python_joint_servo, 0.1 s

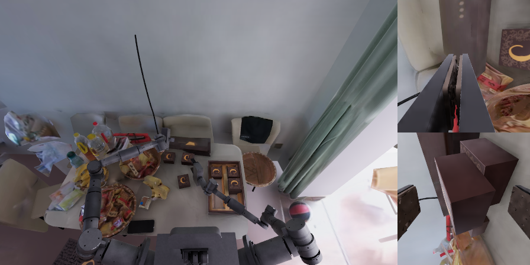R joints 135 -104 -121 -68 -25 39 158, 618 34 86, 89 34 -31, -34 4 -94, 78. L joints 8 65 -17 -71 -62 59 30, 746 207 228, 57 -7 -82, -81 10 -57, 1. Camera -129 -16 1303, 66 0 -75, -2 -100 -1
right.servo_j([2.352, -1.822, -2.109, -1.193, -0.441, 0.674, 2.750])
right.gripper.move(0.078)
left.servo_j([0.132, 1.126, -0.290, -1.241, -1.085, 1.038, 0.519])
left.gripper.move(0.001)

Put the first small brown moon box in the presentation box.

right.servo_j([2.381, -1.835, -2.105, -1.140, -0.447, 0.656, 2.767])
left.servo_j([0.131, 1.132, -0.289, -1.237, -1.085, 1.036, 0.520])
left.gripper.move(0.002)
